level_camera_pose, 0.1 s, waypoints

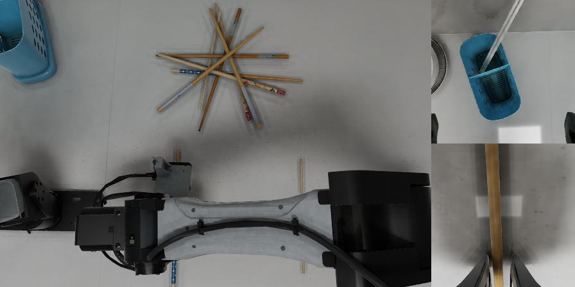R -74 696 -17, 1 100 -1, 100 -1 -1, 18. L -341 417 286, 3 89 45, 100 -1 -4, 98. Camera 712, -1 98 18, 100 1 0
R482674246501600499600499499018 L415604322503589545600499496098

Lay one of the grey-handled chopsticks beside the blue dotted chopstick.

R481666246501600499600499498018 L415604321
